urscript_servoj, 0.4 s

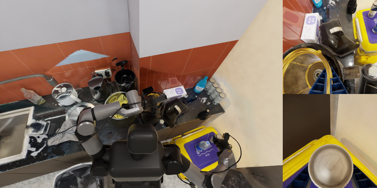R joints 36 -55 -41 -69 69 -42 33, 191 -727 -68, 71 -24 -67, -32 -95 1, 57. L joints 23 168 81 -96 -42 -48 -91, 327 -141 325, 34 -57 -75, -93 -33 -17, 5. Camera -91 -16 1164, 52 -1 -85, -1 -100 1
servoj([0.6214, -0.9553, -0.7193, -1.2027, 1.2063, -0.7272, 0.5802]) # right
rq_move(112) # right
servoj([0.4035, 2.9379, 1.4121, -1.6712, -0.7248, -0.8349, -1.5873]) # left
rq_move(244) # left

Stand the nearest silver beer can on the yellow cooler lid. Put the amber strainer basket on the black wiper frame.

servoj([0.6208, -0.9544, -0.7188, -1.2027, 1.2041, -0.7257, 0.5770]) # right
rq_move(197) # right
servoj([0.4057, 2.9355, 1.4087, -1.6771, -0.7281, -0.8305, -1.5897]) # left
rq_move(255) # left
